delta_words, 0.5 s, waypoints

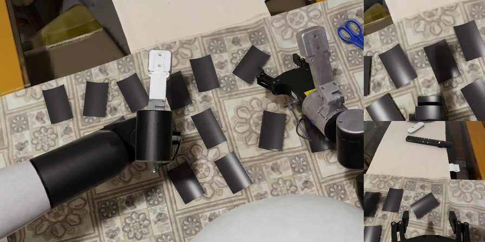R 192 944 412, -32 58 75, 93 2 37, 69. L -46 1051 300, 0 96 28, 100 1 -3, 49. Camera 1080, 0 95 30, 100 0 0

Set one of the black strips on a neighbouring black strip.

L right 3 down 3 away 7 tipaway 0 close 13
